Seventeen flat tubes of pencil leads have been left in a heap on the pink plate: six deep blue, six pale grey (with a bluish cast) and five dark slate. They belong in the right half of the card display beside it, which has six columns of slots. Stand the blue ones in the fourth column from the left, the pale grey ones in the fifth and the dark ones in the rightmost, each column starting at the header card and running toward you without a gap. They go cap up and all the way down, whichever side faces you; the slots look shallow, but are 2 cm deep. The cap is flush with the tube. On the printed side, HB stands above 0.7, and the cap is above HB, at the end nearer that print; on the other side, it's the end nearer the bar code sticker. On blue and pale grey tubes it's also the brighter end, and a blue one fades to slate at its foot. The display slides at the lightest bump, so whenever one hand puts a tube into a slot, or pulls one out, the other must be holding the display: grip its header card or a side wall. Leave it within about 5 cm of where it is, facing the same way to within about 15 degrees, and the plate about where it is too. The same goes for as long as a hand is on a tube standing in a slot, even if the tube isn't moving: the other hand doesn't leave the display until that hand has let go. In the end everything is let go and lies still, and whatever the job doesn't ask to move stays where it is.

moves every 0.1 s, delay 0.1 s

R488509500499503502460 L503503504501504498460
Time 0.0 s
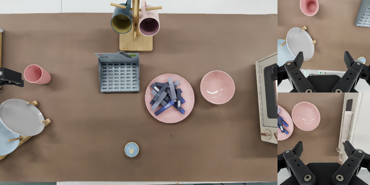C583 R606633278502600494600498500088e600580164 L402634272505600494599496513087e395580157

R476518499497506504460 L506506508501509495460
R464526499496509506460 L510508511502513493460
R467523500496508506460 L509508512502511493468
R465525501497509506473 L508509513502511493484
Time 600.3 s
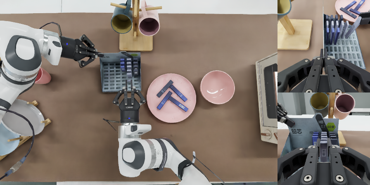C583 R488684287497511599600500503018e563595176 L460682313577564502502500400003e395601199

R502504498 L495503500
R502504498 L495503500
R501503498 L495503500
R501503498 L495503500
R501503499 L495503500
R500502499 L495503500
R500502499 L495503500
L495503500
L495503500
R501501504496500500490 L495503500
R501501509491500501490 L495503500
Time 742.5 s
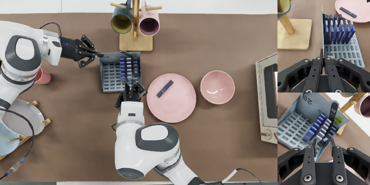C583 R491677283496565576575452545032e574586168 L460682313577564501502500400003e395601199

R532506491489484482500 L496502501
R531507491489483483500 L496502501
R531508490489482483500 L496502501
R531508490489482483500 L496502501
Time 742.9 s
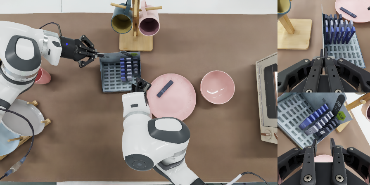C583 R496678284497574567556446563032e577585168 L460682313577564501502500400003e395601199

R530509489489482484500 L496502501
R529510488489482485500 L496502501
R529511488489481485500 L496502501
R530512488489481485500 L496502501
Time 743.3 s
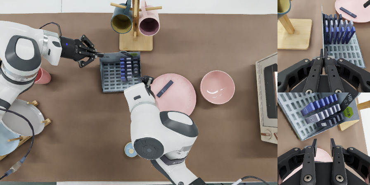C583 R502681284497582557533447578032e579585169 L460682313577564501502500400003e395601199

R530512487488480486500 L496502501
R531513487488480486500 L496502501
R531514487488480486500 L496502501
R530514487488480487500 L496502501
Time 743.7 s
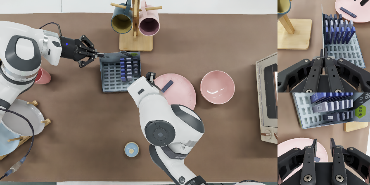C583 R508684284496588547508453588032e580585170 L460682313577564501502500400003e395601199

R529515487488479487500 L496502501
R528516488487479488500 L496502501
R527517489487479489500 L496502501
R526517491487479489500 L496502501
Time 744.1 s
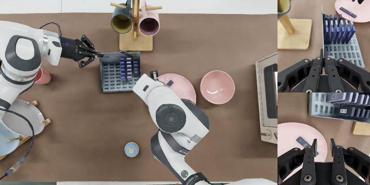C583 R514688283497593536482464592032e581585171 L460682313577564501502500400003e395601199

R524518493487478490500 L496502501
R523519495487478491500 L496502501
R521520496487477492500 L496502501
R521522497486477492500 L496502501
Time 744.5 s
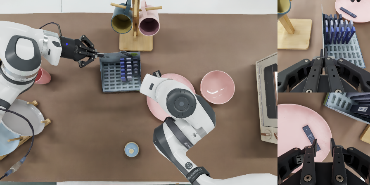C583 R521691282498597525458477588032e583585173 L460682313577564501502500400003e395601199

R520524497486477493500 L496502501
R520525498486477494500 L496502501
R517527498487481495500 L496502501
R514528497489485496500 L496502501
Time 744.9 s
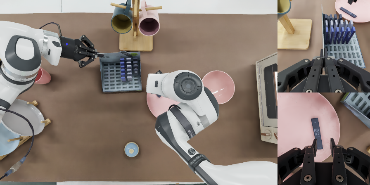C583 R526696282499599513436489576032e583587177 L460682313577564501502500400003e395601199

R509526496492491497500 L496502501
R505523495494496498500 L496502501
R504520494496498498500 L496502501
R503517495497500499500 L496502501
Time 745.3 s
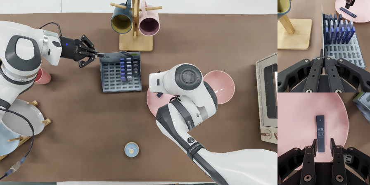C583 R528703283500600507429495570032e582590182 L460682313577564501502500400003e395601199

R504516496 L496502501
R504516496 L496502501
R504514496 L496502501
R505514496 L496502501
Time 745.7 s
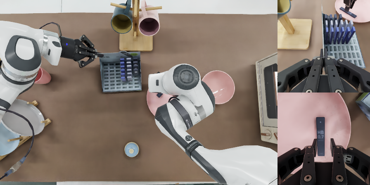C583 R528706283499600506428495569032e582591183 L460682313577564501502500400003e395601199

R505514496 L496502501
R505514495 L496502501
R506514495 L496502501
R506513495 L496502501
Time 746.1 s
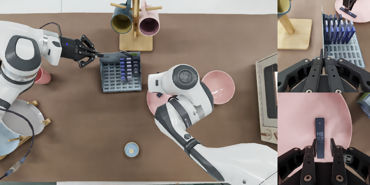C583 R528708283499600506428495569032e581592184 L460682313577564501502500400003e395601199

R506511495 L496502501
R506509495 L496502501
R507508494 L496502501
R507508494 L496502501
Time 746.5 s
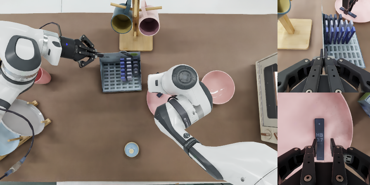C583 R528710283499600506428495570032e581592185 L460682313577564501502500400003e395601199

R507508494 L496502501
R507508494 L496502501
R506507494 L496502501
R506507495 L496502501
R506507495 L496502501
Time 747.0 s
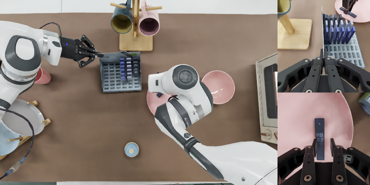C583 R528710283499600505428495570032e581592185 L460682313577564501502500400003e395601199

R506507495 L496502501
R506507495 L496502501
R506507495 L496502501
R506507495 L496502501
R506507495 L496502501
R506507495 L496502501
R506507495 L496502501
R506501495 L496502501
R506495495 L496502501
R506492495 L496502501
R506489495 L496502501
R506489495 L496502501
R505489495 L496502501
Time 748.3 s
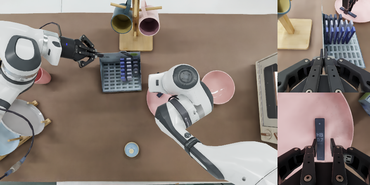C583 R528710283499600505429495570032e582592185 L460682313577564501502500400003e395601199

R504492495 L496502501
R504494496 L496502501
R503497496 L496502501
R503498497 L496502501
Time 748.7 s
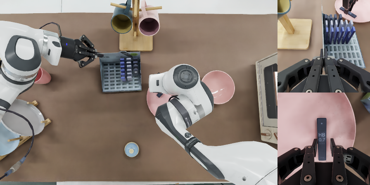C583 R529710282499600504429496570032e582592185 L460682313577564501501500400003e395601199

R501497499 L496502501
R500497501 L496502501
R499497503 L496502501
R499499503 L496502501
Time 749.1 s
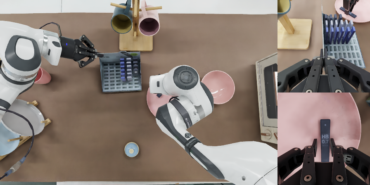C583 R529712281500600503429498570032e582592185 L460682313577564501501500400003e395601199

R499499503 L496502501
R499499503 L496502501
R499499503 L496502501
R499499503 L496502501
R499499503 L496502501
R499499503 L496502501
R499499503 L496502501
R499499503 L496502501
R499499502 L496502501
L496502501
L496502501
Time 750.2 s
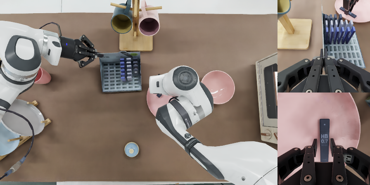C583 R529712281500600504428497570032e582592185 L460682313577564501501500400003e395601199

L496502501
L496502501
L496502501
R500500500500500499469 L496502501
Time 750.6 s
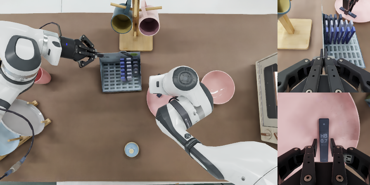C583 R529712281500600505429497570032e582592185 L460682313577564501501500400003e395601199

R500500500500500499469 L496502501
R500500500500500500469 L496502501
R499500500500500500483 L496502501
R499500500500500500483 L496502501
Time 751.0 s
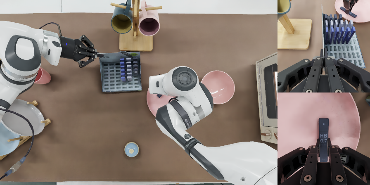C583 R529712281501600505429497570018e582592185 L460682313577564501501500400003e395601199

R499500500500500500483 L496502501
L496502501
L496502501
L496502501
L496502501
R499489500 L496502501
R499479500 L496502501
R497466498499504501490 L496502501
R495454496499508501490 L496502501
R493456490498516501490 L496502501
R490462484498522501490 L496502501
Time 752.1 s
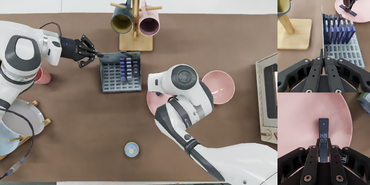C583 R528707283501600506432496573018e582591184 L460682313577564501501500400003e395601199

R488473480497525502490 L496502501
R488481479497526502490 L496502501
R489486480497527502490 L496502501
R490487481497527502490 L496502501
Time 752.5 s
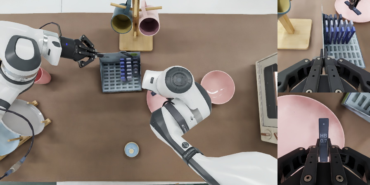C583 R523701280501600506452495588018e581590181 L460682313577564501501500400003e395601199

R490487480496528502490 L496502501
R490487480496528502490 L496502501
R490487480497528502490 L496502501
R489486481497527502490 L496502501
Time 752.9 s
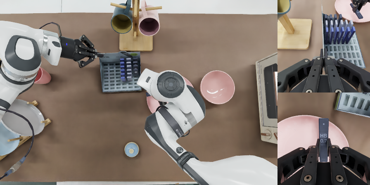C583 R518701276501600506479495598018e579590180 L460682313577564501501500400003e395601199

R489486481497527502490 L496502501
R489485480496527502490 L496502501
R489485481496528502490 L496502501
R489485481496528502490 L496502501
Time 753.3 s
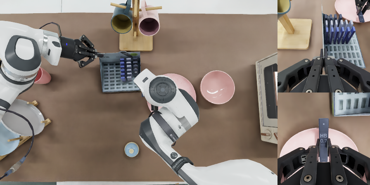C583 R514702273501600505507495600018e577590179 L460682313577564501501500400003e395601199

R489485481496528502490 L496502501
R488486481496528502490 L496502501
R488486481496528503490 L496502501
R487486481496528503490 L496502501
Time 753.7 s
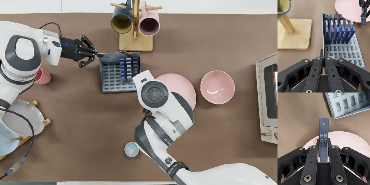C583 R510701269502600505535495593018e576590178 L460682313577564501501500400003e395601199

R487486481496528503490 L496502501
R486486481496528503490 L496502501
R486486481496528503490 L496502501
R486486481496528503490 L496502501
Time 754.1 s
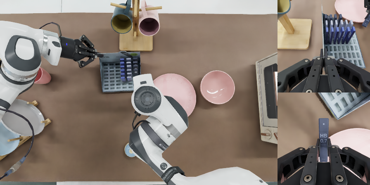C583 R505701266502600505561495579018e574590177 L460682313577564501501500400003e395601199

R486487481496528503490 L496502501
R486487481495528503490 L497502501
R486487481495528503490 L496502501
R486487481495528503490 L497502501
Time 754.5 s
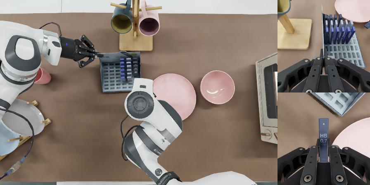C583 R500700262502600505581496559018e573590176 L460682313577564501501500400003e395601199

R486488482495528502490 L497502501
R485489482495528502490 L496502501
R484491482495528502490 L496502501
R484492483496527503490 L497502501
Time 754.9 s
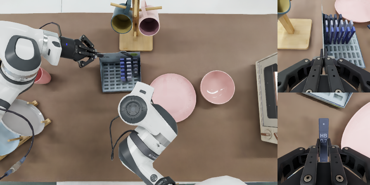C583 R496700258502600504594497534018e571590175 L460682313577564501501500400003e395601199

R483495483495527503490 L497502501
R483498484495528503490 L497502501
R485506486495524502490 L497502501
R487514489495520502490 L496502501
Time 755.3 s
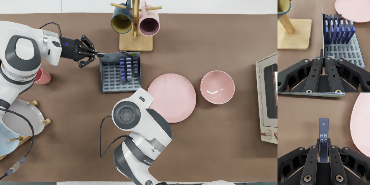C583 R492700254501600504600498507018e570590174 L460682313577564501501500400003e395601199

R491511493496512502490 L497502501
R493513496496507503490 L497502501
R494512498497504503490 L497502501
R495508498497503503490 L497502501
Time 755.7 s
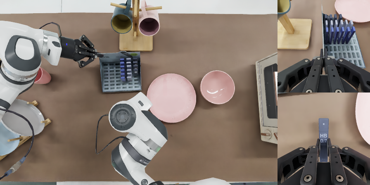C583 R490705252502600502600498495018e568591175 L460682313577564501501500400003e395601199

R496507497497502503490 L497502501
R497506497497501503490 L497502501
R497504496497501503490 L497502501
R497504496497501503490e496501498 L496502501
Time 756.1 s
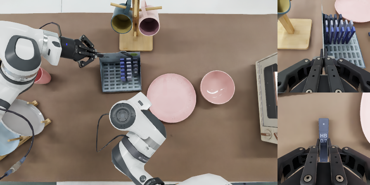C583 R490709253502600502600498494018e566593176 L460682313577564501501500400003e395601199

R498505495497501503490 L497502501
R498503495497501503490 L497502501
R498503494497500503490 L497502501
R498502495496500503490 L496502501
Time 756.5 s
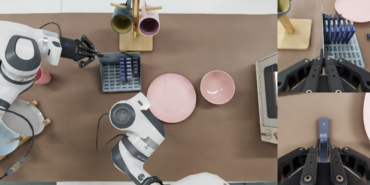C583 R490711253502600503600498493018e565594176 L460682313577564501501500400003e395601199

R499500495496500503490 L497502501
R499498495497500503490 L497502501
R498497496497500503490 L497502501
R498496496497500503490 L497502501
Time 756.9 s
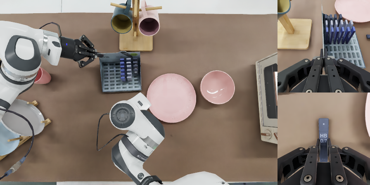C583 R490713253502600502600498493018e564594177 L460682313577564501501500400003e395601199

R498496495497500503490 L496502501
R499496496497499502490 L497502501
R500496497 L497502501
R501496498 L497502501
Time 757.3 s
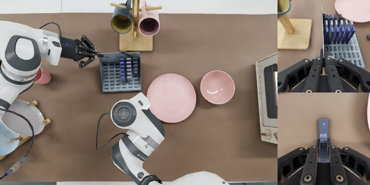C583 R489713252501600500600500492018e564594177 L460682313577564501501500400003e395601199

R501496498 L497502501
R501496498 L497502501
R501496498 L497502501
R501496498 L497502501
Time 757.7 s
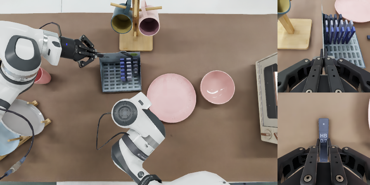C583 R489713252500600500600500493018e564594177 L460682313577564501501500400003e395601199

R501497498 L497502501
R501498499 L497502501
L497502501
L497502501
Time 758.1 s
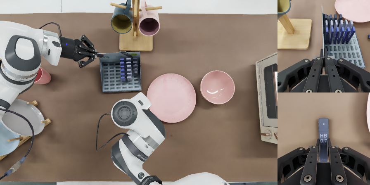C583 R489712252500600499600500493018e565594176 L460682313577564501501500400003e395601199

L497502501
R500501500500500500527 L497502501
R500501501500500500527 L497502501
R500501501500500500527 L497502501
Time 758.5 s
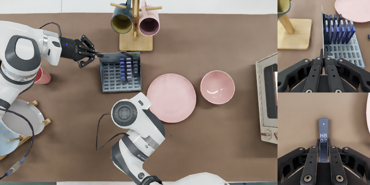C583 R489712252500600499600500493021e565594176 L460682313577564501501500400003e395601199

R500501501500500500520 L497502501
R500501500500500500507 L496502501
L497502501
L497502501
